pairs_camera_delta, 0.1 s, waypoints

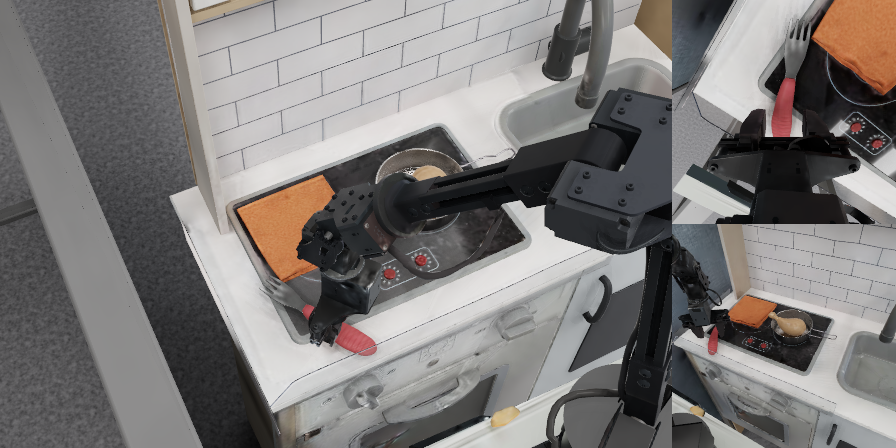R 1 88 836, -1 58 81, 44 -73 52, 39. Camera 766, 0 -58 -81

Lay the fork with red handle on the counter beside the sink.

position x=+3 y=+14 z=+16 rotation rx=-0.5 ry=+0.6 rz=-0.3 grip=-1
